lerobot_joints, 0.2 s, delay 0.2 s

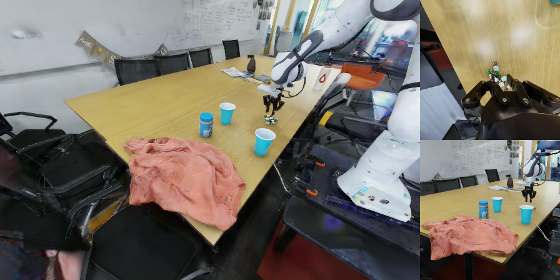R joints -23 20 -7 -124 0 144 77, 485 -283 86, -3 -1 -100, 95 -30 -3, 41. Camera 257 697 565, 45 -65 -61, -80 -60 4
{"j1.pos": -23.1, "j2.pos": 20.4, "j3.pos": -6.8, "j4.pos": -124.0, "j5.pos": 0.3, "j6.pos": 144.2, "j7.pos": 76.5, "grip.pos": 46}

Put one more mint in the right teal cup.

{"j1.pos": -23.9, "j2.pos": 19.8, "j3.pos": -6.5, "j4.pos": -125.3, "j5.pos": 2.7, "j6.pos": 145.8, "j7.pos": 73.2, "grip.pos": 45}
